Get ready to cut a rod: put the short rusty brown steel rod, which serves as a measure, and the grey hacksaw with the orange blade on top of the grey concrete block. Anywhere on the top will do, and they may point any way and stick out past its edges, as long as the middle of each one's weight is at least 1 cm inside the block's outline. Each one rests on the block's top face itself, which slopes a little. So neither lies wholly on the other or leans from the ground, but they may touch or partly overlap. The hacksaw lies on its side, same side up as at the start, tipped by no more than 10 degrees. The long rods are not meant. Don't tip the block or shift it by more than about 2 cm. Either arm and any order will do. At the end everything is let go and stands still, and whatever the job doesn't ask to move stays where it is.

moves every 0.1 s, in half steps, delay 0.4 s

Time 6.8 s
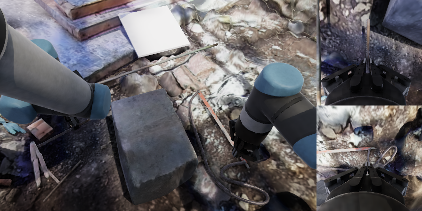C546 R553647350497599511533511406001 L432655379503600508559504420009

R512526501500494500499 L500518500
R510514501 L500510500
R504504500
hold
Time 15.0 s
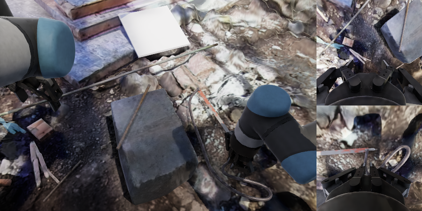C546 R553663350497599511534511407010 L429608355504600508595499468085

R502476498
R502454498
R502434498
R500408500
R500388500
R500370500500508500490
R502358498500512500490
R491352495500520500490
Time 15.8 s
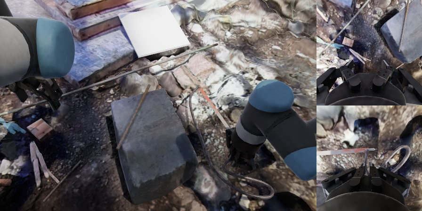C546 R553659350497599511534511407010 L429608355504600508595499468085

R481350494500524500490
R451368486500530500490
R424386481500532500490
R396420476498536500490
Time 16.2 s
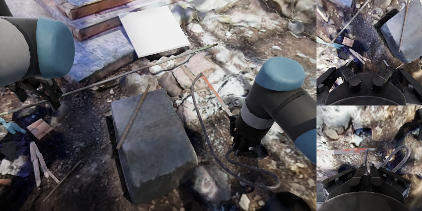C546 R553644350497599511532511406010 L429608355504600508595499468085

R374448474498538500490
R362472472498538498490
R354488472498540498490
R351496469498538498490
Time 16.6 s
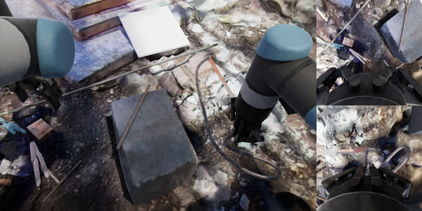C546 R548628349498599511521511403010 L429608355504600508595499468085

R349502469498538498490
R351508469500536498490
R354512472500536498490
R370528475500532498490
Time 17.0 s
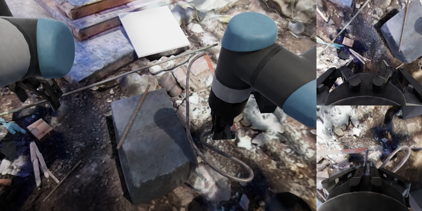C546 R532623346500599510505510401010 L429608355504600508595499468085

R386540479498528498490
R413554486498522500490
R437562491500516500490
R460560498500510500490
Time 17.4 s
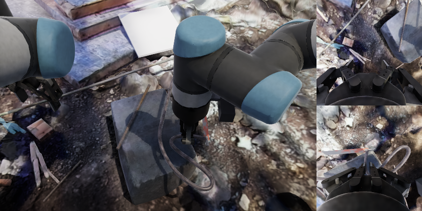C546 R513624343502599510490510401010 L429608355504600508595499468085

R476554499
R488544503
R494534503
R500524502
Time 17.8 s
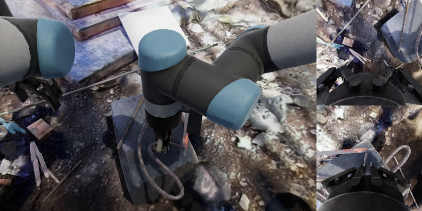C546 R502629341503600509480510403010 L429608355504600508595499468085

R502516500
R504510498
R504506498
R504506498
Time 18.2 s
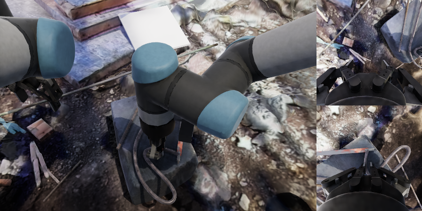C546 R499635341503600509478510403010 L429608355504600508595499468085

R504504498
R502504498
R502502500
hold
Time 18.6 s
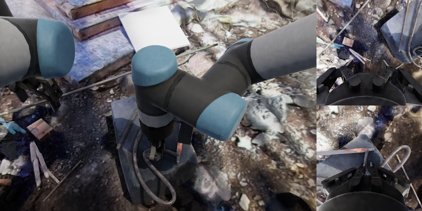C546 R499636341503600509478510403010 L429608355504600508595499468085

hold
hold
hold
R500498500500500500518
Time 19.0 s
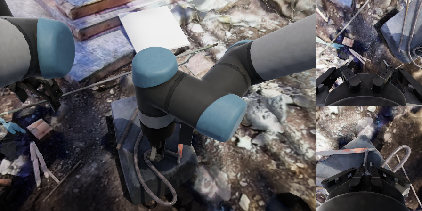C546 R500636341503600509478510403010 L429608355504600508595499468085

R500498500500500500518
R500498500500500500518
R500498500500500500518
R498480498500500500512
R498462498
R502424496
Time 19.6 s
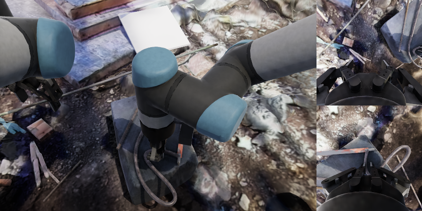C546 R500636341504600509478510403013 L429608355504600508595499468085

R509390495
R548382505
R585382516
R625408530500500500540
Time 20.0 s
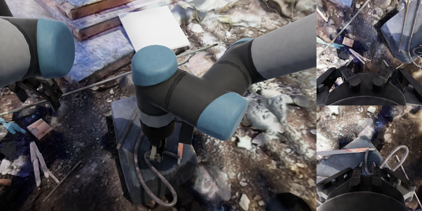C546 R500635341504600509478510403028 L429608355504600508595499468085

R653434539500500500540
R672456545500500500540
R680470548500500500540
R686476549500500500540
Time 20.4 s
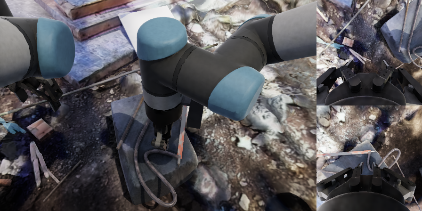C546 R504622341504599509478510403028 L429608355504600508595499468085

R688480549498500500532
R676482546498500500518
R666484543498500500517
R639488536500500500509
